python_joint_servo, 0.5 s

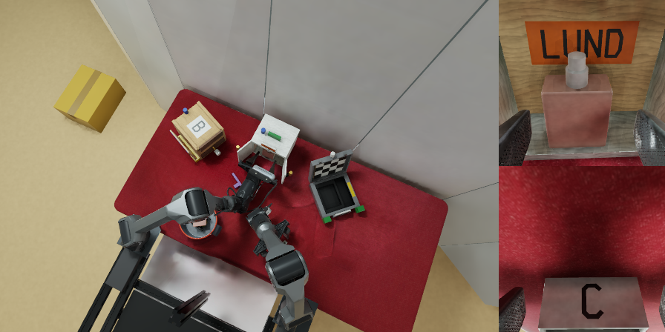R joints 49 116 -56 -14 63 -11, 181 -169 28, -16 -44 -89, 93 -37 1, 88. L joints -47 142 -74 -51 -62 19, 466 5 57, 98 -7 -19, -7 -100 0, 69. Camera 99 -110 1290, 24 13 -96, 42 -91 -1
right.servo_j([0.849, 2.018, -0.978, -0.242, 1.096, -0.193])
right.gripper.move(0.088)
left.servo_j([-0.823, 2.483, -1.284, -0.892, -1.085, 0.336])
left.gripper.move(0.069)

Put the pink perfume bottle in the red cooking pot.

right.servo_j([0.838, 2.025, -0.960, -0.239, 1.076, -0.187])
right.gripper.move(0.056)
left.servo_j([-0.761, 2.541, -1.409, -0.865, -1.000, 0.383])
left.gripper.move(0.070)
